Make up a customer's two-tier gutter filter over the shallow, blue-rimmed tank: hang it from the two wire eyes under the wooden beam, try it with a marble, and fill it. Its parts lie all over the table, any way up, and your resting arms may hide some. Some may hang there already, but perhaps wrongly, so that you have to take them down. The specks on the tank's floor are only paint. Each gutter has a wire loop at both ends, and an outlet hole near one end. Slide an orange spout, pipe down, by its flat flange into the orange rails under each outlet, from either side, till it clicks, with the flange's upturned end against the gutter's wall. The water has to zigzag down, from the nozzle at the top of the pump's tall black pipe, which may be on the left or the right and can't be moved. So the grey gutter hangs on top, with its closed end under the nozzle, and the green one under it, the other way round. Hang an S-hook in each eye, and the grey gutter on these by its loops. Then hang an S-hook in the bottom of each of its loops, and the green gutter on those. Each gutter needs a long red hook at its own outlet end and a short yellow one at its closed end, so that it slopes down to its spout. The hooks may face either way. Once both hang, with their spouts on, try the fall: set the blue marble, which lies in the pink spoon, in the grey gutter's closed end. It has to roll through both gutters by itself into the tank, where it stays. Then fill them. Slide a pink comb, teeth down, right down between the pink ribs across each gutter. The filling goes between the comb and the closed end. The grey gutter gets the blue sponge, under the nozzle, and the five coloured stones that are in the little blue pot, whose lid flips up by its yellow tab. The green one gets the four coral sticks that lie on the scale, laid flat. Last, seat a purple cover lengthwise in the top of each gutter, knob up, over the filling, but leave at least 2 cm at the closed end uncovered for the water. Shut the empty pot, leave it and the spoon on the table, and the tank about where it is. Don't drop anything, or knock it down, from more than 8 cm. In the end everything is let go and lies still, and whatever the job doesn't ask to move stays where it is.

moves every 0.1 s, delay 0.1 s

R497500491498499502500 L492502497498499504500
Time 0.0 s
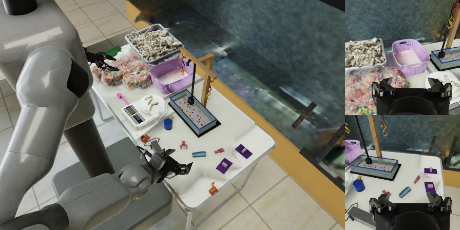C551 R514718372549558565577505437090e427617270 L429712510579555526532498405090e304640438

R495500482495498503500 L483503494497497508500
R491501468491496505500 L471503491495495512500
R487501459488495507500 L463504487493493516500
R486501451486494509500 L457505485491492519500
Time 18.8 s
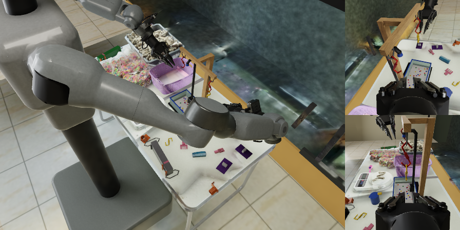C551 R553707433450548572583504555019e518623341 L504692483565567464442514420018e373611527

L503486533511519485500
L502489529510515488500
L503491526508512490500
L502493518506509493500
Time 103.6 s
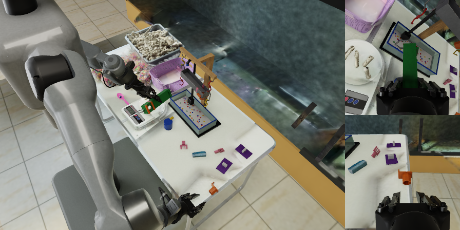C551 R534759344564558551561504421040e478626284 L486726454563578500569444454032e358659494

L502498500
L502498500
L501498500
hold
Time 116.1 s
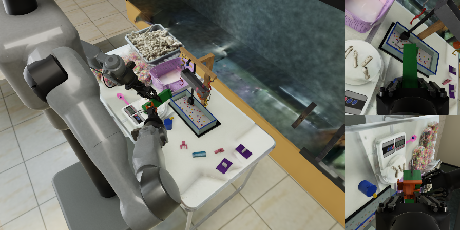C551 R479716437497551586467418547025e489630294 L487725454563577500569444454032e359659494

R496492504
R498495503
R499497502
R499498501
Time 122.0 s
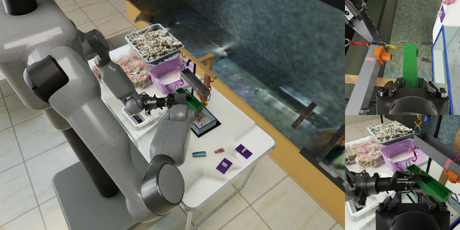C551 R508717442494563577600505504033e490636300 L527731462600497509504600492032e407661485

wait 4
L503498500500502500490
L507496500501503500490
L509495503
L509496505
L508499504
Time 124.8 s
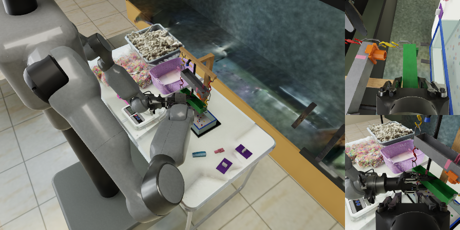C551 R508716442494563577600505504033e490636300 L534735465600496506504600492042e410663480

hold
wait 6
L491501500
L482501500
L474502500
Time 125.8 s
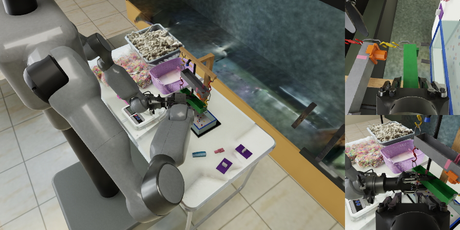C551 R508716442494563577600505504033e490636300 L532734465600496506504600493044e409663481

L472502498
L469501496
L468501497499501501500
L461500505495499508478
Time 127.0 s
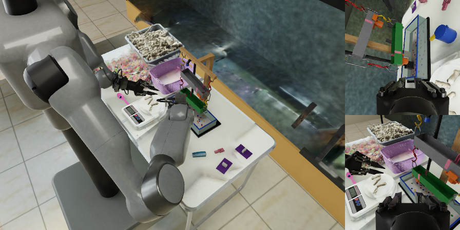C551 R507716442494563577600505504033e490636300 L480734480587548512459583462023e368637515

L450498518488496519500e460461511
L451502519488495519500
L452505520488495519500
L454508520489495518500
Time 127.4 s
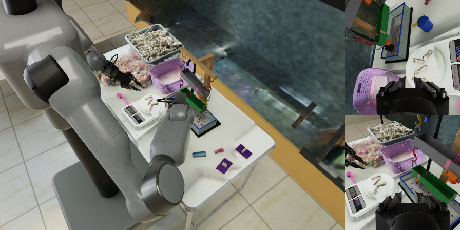C551 R507716442494563577600505504033e490636300 L458737487568573507441560446023e354622520

L454511522490494518500
L453514521489495519500
L454515524490495519500
L456516527491494518500
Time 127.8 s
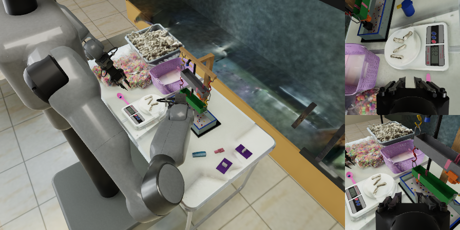C551 R507716442494563577600505504033e490636300 L438743493545589496432531434023e347612521

L458516524491495516500e492496498
L464513522493496514500e494500498
L468512519494496512500
L478508513496497508500
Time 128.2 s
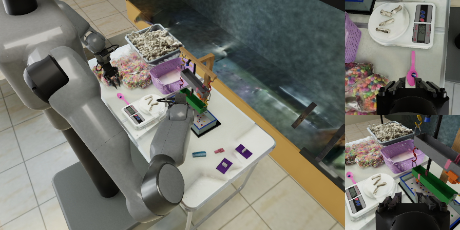C551 R507716442494563577600505504033e490636300 L422749501524596486432507427023e345610520

L484506511497497506500
L493502505498498503500
L499501503
hold
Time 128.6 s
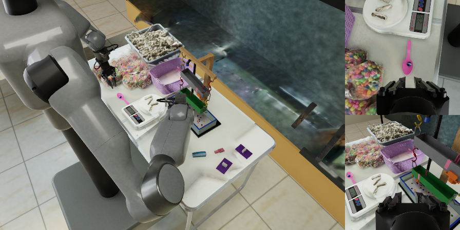C551 R507716442494563577600505504033e490636300 L416751504518597484434499425023e345611520

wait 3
L507506495
L512512490
L515519485500501501500
L513523485
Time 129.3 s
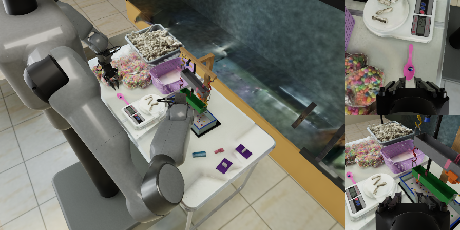C551 R507716442494563577600505504033e490636300 L420754502518597484434500425023e348614521

L509523489
L503522494
L499518498
L499513497
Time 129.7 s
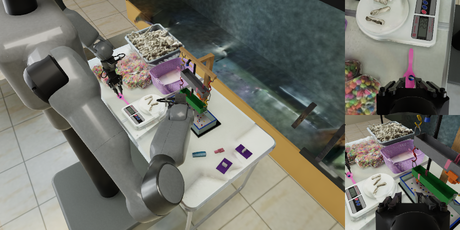C551 R507716442494563577600505504033e490636300 L424762498518597484433499425023e354621521

L498507499500500500494
L498503499500500500494
L498502499500500500488
L498501499500500500490
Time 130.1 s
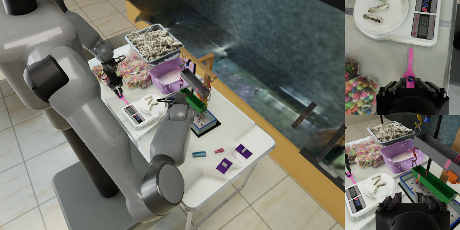C551 R507716442494563577600505504033e490636300 L424764497518597484433500425017e356622520

L498501499500500500491
L498501499500500501492
L498501499500500501495
L498501499500500500495
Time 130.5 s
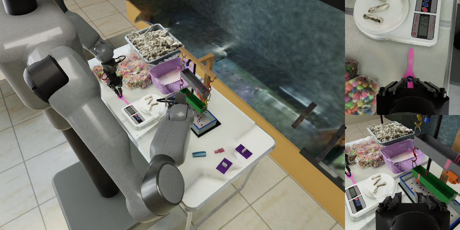C551 R507716442494563577600505504033e490636300 L424764497518597484433500425014e356623520

L498501499500500500504
L498501499
L497501499
L497501499
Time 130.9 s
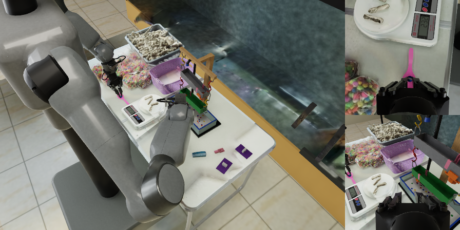C551 R507716442494563577600505504033e490636299 L425764497518597484433500425014e355622520

L498501499
L498501499
L498501499
L498501499
R503499490501504499500 L497490499
R505498481501508499500 L496480499
R506499462501513500500 L504465498499498499500
R508498451502516500500 L512457496499497498500
R507501444500517500500 L527452493499493494500
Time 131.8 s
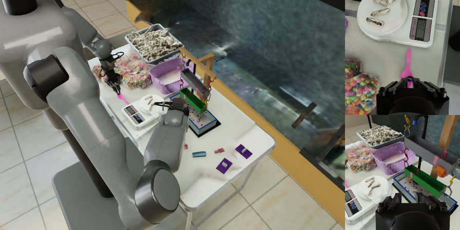C551 R511714434506560580599503490033e488630293 L423756497517597484435499424014e352618521

R506501444500517500500 L536452490499490492500
R504500453500515500500 L540452489498490492500
R502502459499512500500 L541452490498490491500
R501500472500508500500 L541452492499489491500
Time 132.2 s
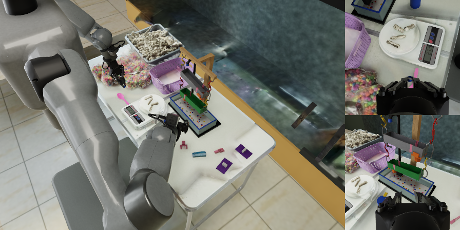C551 R514713415525558577594503467033e485615284 L436738494528595485447503415014e347612521

R500502478500506500500 L539453491499489492500
R500502488500503500500 L541452490499490492500
R498502495 L540452491499490491500
L542453490498489491500
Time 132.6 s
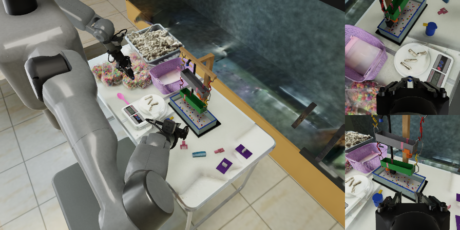C551 R515713408531558576592503460033e485610282 L452720491540591490462506408014e346610521

L542455489498488491500
L548460488499487490500
L550465486498487489500
L553473485498486489500
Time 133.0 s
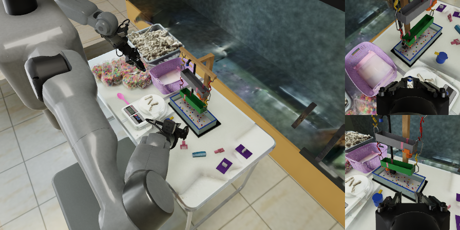C551 R515713408531558576592503460033e485610282 L469704488552585497482507402014e351614522

L555478486498484488500
L556487483497484488500
L555493486497483489500e549530495
L554497488497484490500e551528492
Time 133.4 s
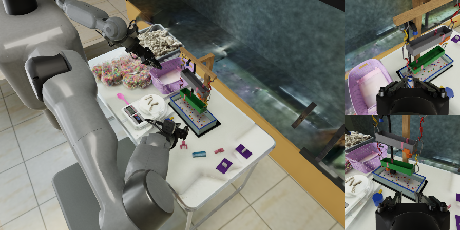C551 R515713408531558576592503460033e485610282 L492696483565575509507505400014e366626521

L552498489498485490500
L544499492499486491500
L536501491498488493500
L526500496499492495500
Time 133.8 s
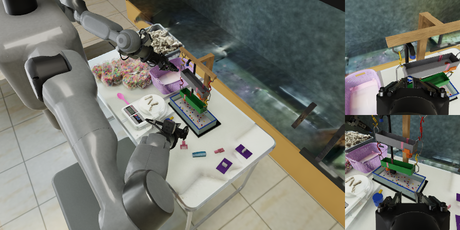C551 R515713408531558576592503460033e485610282 L511695478572567521528500404014e383637516

L519500498499494496500
L509500502500497498500
L503500500
L501499502
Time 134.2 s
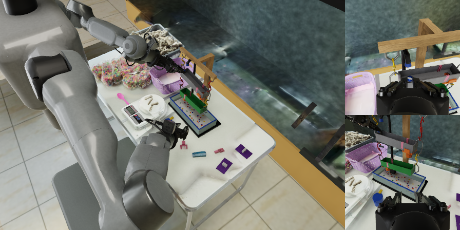C551 R515713408531558576592503460033e485610282 L517695477573564525534498406014e390642512

L501499502
L501499502
hold
hold
L501499501
L500499501
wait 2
L504501502500499500490
L508504504
L512506504
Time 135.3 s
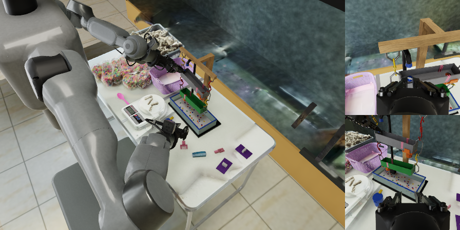C551 R515713408531558576592503460033e485610282 L518696478573564526534498406014e390642512

L512506505500500499490
L511506504
L510507504
L506504500500500499514
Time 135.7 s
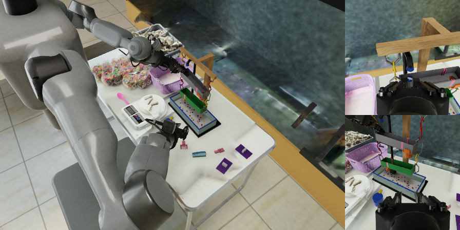C551 R515713408531558576592503460033e485610282 L522698480573563526535498406014e392643511

L502501500500500499507
L500501498500501500505
L499502498
hold
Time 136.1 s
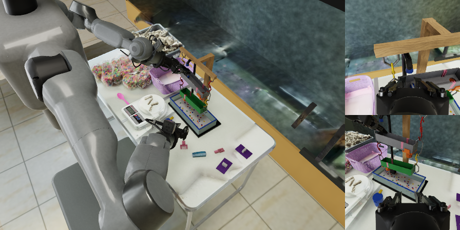C551 R515713408531558576592503460033e485610282 L524699480574562525534498406021e393643511

hold
hold
hold
hold
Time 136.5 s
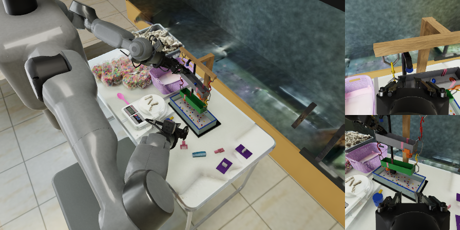C551 R515713408531558576592503460033e485610282 L523699480574563525534498406021e393643511

hold
hold
L493494498
L486488495
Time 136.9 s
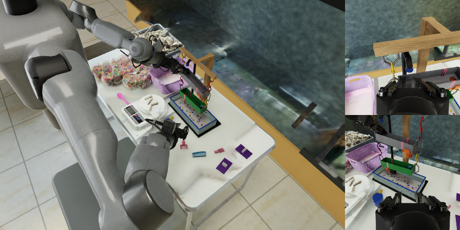C551 R515713408531558576592503460033e485610282 L523699480574563526534498406021e392643511

L481483492
L480481490
L483484492
L486487492
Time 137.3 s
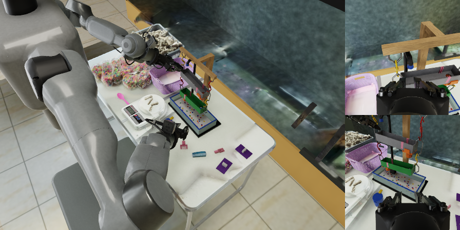C551 R515713408531558576592503460033e485610282 L516693478574563526534499406021e388641513

L493493495
L498497497
hold
hold
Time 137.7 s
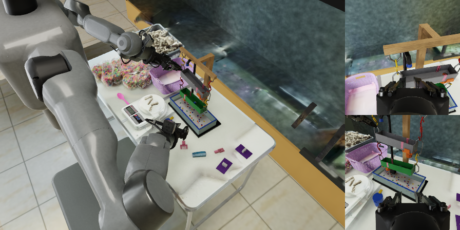C551 R515713408531558576592503460033e485610282 L513690477574562525534498406021e386641513

hold
hold
hold
hold
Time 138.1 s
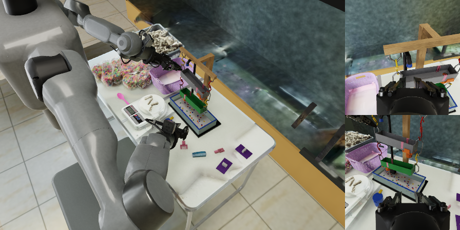C551 R515713408531558576592503460033e485610282 L513690477574563526534498406021e386641513

hold
hold
hold
hold
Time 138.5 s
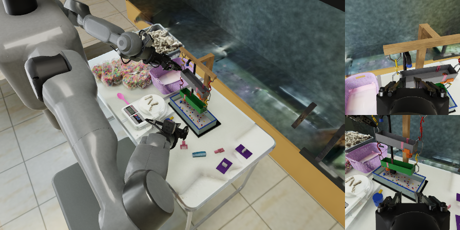C551 R515713408531558576592503460033e485610282 L513690476574563525534498406021e386641513

hold
hold
hold
hold
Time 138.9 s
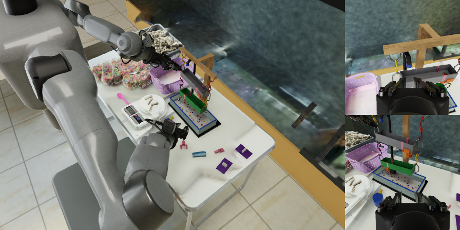C551 R515713408531558576592503460033e485610282 L513690476574563525534498406021e386641513

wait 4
R503503499496497498491
R506506499492493495491
R513508500488488490494
R519510500485485487500
